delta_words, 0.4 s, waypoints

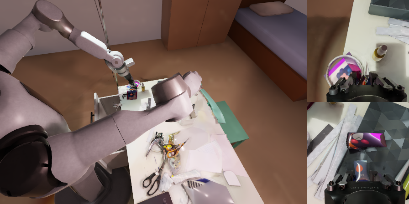R 126 803 594, -19 94 28, 83 0 56, 35. L -129 831 748, 32 94 13, 38 0 -92, 29. Camera 1260, 0 81 59, 100 0 0

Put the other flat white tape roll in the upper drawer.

R right 0 close 35 L right 1 down 3 away 2 tipaway 0 open 1
